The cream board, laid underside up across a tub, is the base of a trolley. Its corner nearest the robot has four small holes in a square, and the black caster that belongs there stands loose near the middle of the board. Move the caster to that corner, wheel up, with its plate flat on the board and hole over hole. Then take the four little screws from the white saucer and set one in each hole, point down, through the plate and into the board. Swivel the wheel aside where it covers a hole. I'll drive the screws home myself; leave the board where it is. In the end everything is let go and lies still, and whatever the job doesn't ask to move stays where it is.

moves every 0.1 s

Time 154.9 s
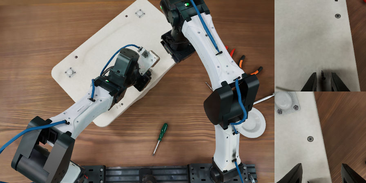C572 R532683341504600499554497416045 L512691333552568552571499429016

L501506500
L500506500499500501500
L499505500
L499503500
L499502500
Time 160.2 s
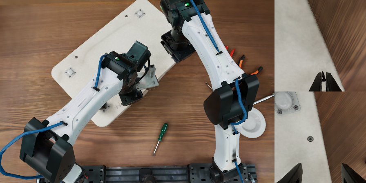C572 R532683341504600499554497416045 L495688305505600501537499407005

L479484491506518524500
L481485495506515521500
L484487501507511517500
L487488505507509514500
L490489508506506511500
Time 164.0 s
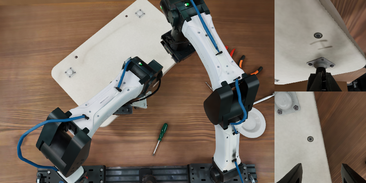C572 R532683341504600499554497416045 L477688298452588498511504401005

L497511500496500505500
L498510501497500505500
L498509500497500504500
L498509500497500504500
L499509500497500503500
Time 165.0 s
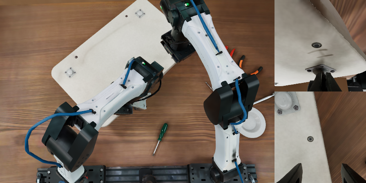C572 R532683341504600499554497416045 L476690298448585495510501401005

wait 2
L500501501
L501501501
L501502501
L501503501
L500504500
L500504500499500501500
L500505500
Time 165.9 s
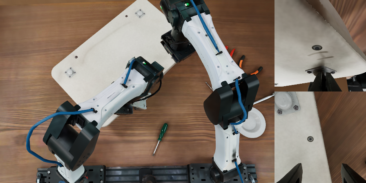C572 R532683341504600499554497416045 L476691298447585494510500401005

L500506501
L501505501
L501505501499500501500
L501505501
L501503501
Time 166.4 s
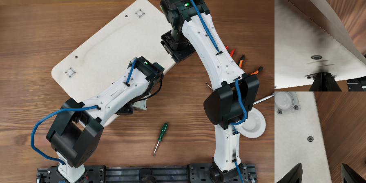C572 R532683341504600499554497416045 L476693298445584493510498401005

hold
hold
hold
L501501501501500499514
L501501501501500499512
L500500500501500499506
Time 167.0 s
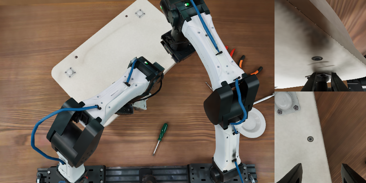C572 R532683341504600499554497416045 L476693298446584493510498401017

L500500500
hold
hold
hold
hold
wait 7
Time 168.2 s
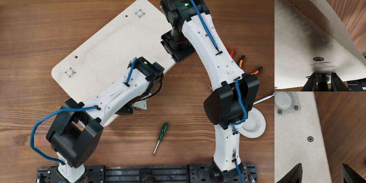C572 R532683341504600499554497416045 L476693298446584494510499401016

hold
L503497499501500498500
L506494500502499497500
L510492501503499494500
L513491501504499493500
L518485502506498489500
L522479503508498485500
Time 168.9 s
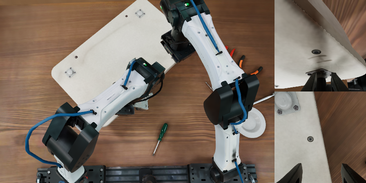C572 R532683341504600499554497416045 L478691298451587497510502401016

L519467504508497483500
L515458504507498482500
L504459497504499483500
L494464491502500484500
L483475486500500486529
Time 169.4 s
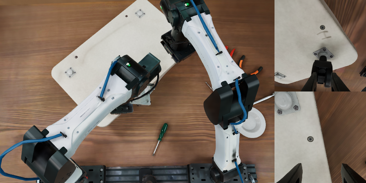C572 R532683341504600499554497416045 L480676298471595507512511401024

L477484482499501488529
L479494482497502491513
L485498486497502493500
L494501493497501496500
L499502497497501497500
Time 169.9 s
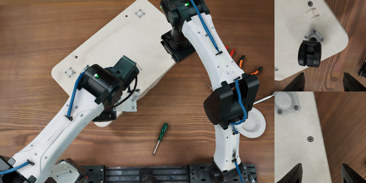C572 R532683341504600499554497416045 L473672292479598508511510401045

L501503500497500498500
L501502500497499498500
L501502500
L501502500
hold
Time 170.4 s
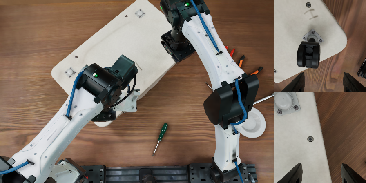C572 R532683341504600499554497416045 L473673292481598506511508401045

hold
hold
hold
hold
hold
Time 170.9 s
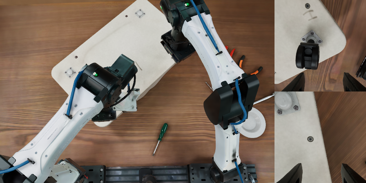C572 R532683341504600499554497416045 L473673291481598505512507401045

hold
hold
hold
hold
hold
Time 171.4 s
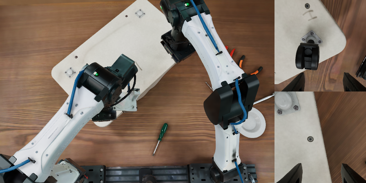C572 R532683341504600499554497416045 L473673291481598505512507401045

hold
hold
hold
hold
hold
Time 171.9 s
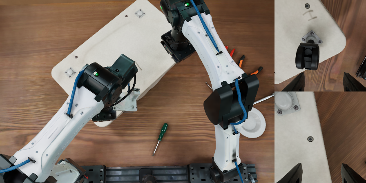C572 R532683341504600499554497416045 L473673291481598505512507401045

hold
hold
hold
hold
hold
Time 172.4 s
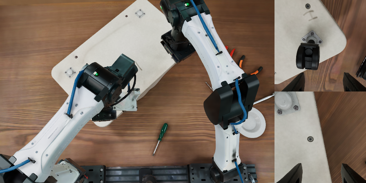C572 R532683341504600499554497416045 L473673292481598505512507401045

done
